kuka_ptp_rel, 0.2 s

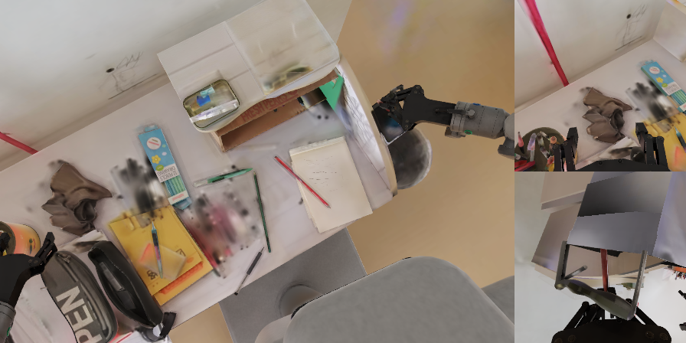R joints 46 84 -101 -96 -135 35 -8, 374 -286 141, 62 65 -43, -78 58 -24, 5. L joints 29 32 -46 -112 -13 38 -59, 360 444 221, 76 -28 -59, -36 -93 -1, 72. Camera 173 77 1058, 18 -7 -98, -37 -93 0

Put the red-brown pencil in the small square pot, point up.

R: PTP_REL {A1 -0.41, A2 -0.97, A3 -0.28, A4 1.07, A5 -0.20, A6 0.57, A7 0.49}
R: GRIP(0.0)
